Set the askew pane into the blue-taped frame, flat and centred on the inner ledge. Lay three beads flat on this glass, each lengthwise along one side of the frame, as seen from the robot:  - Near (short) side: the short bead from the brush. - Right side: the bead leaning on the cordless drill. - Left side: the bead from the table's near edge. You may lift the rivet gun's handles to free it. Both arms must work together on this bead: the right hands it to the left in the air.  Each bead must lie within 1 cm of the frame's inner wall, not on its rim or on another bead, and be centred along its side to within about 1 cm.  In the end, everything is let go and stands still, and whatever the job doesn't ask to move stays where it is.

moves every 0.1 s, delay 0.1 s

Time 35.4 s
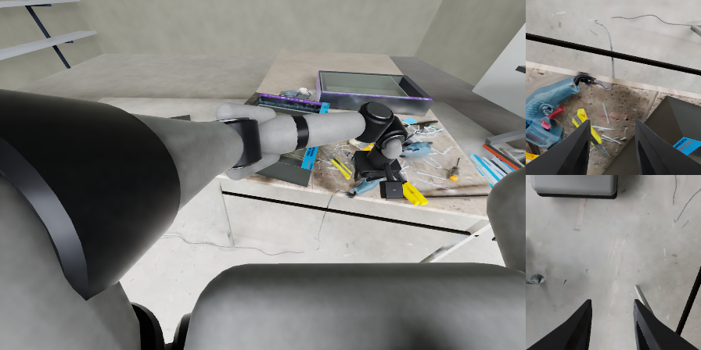C546 R639599297475597498496501600031e614492249 L580600349501598520400501498033e493539312

B515487500
B515487500
B514487500
B514486500
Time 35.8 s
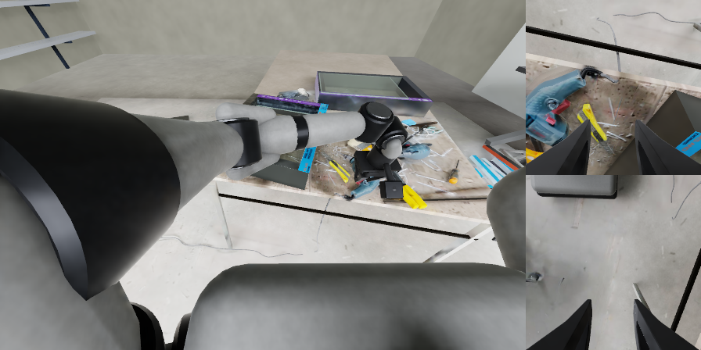C546 R637602296475597498495501600031e613495248 L578603348500598520400501498033e491542310

B514486500
B514486500
B514486500
B514487500
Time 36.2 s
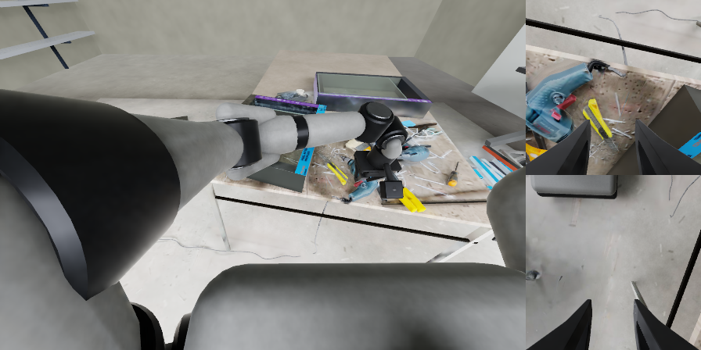C545 R631606294475597499497501600031e606499247 L573607348501598520400501499033e486546311

B514487500
B514487500
B514486500
B514486500
